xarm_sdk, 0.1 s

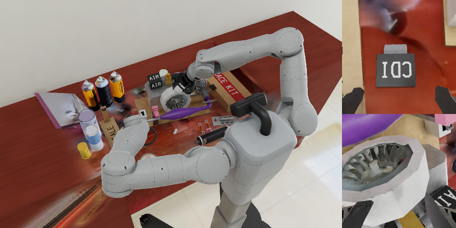R 474 33 222, 47 19 -86, 44 80 41, 54. L 445 304 53, 50 -7 -87, -14 -99 0, 70. Camera -363 525 1178, 57 -31 -76, -48 -88 0
right.set_servo_cartesian([473.9, 32.8, 222.1, 154.6, 16.8, 143.3])
right.set_gripper_position(558)
left.set_servo_cartesian([444.6, 303.9, 53.4, 180.0, -30.1, -8.0])
left.set_gripper_position(729)

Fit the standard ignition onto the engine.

right.set_servo_cartesian([467.6, 32.7, 213.8, 152.7, 11.7, 140.3])
right.set_gripper_position(555)
left.set_servo_cartesian([444.5, 303.9, 53.4, 180.1, -30.0, -8.1])
left.set_gripper_position(735)
